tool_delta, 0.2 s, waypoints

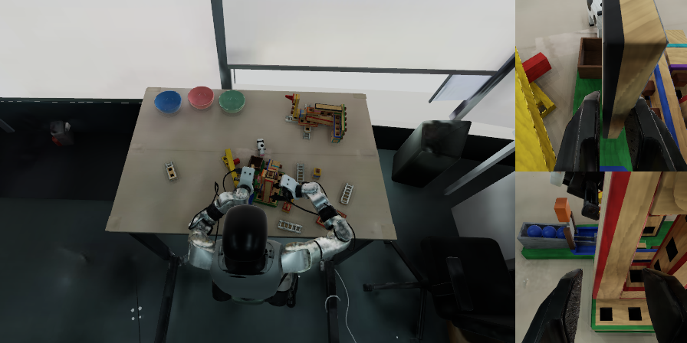R 85 1033 472, -84 49 21, 26 3 97, 44. L -3 1042 552, 23 47 85, 97 -2 -25, 16. Camera 1139, 2 88 48, 100 -2 0

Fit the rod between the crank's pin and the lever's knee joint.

R501497509501500501502 L500500500500500500484
